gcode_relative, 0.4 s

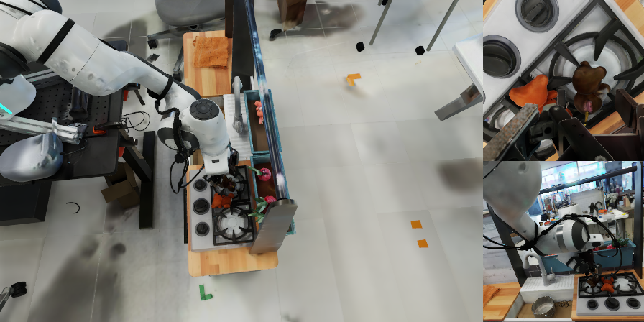R 697 -294 195, 10 -12 -99, 69 72 -1, 55. Camera 717 -680 1100, 4 44 -90, 100 -7 1

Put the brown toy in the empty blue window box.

G91 G1 X2.6 Y-2.2 Z-20.8 A-0.1 B0.0 C0.0 S14.3
